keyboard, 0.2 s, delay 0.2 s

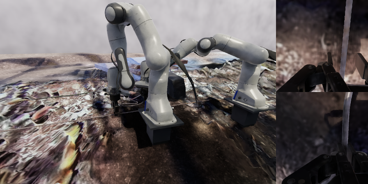R 69 510 1212, 2 100 1, -88 1 47, 10. L -165 521 962, 0 100 0, 31 0 -95, 40. Camera 533, 0 34 94, 100 0 0

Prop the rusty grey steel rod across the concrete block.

R> d1 r28 w1 e1 x10
